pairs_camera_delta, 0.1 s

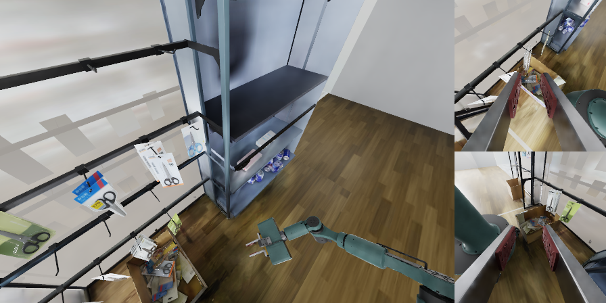R 100 415 654, -85 50 19, -26 -71 66, 30. L -531 520 494, 15 -2 99, 99 5 -15, 21. Base. Camera 1383, 0 -68 -73

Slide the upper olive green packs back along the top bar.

R: rotation rx=-0.1 ry=+0.0 rz=+0.0 grip=-1 | L: position x=+5 y=+0 z=-1 rotation rx=+1.0 ry=+1.2 rz=+0.0 grip=+1
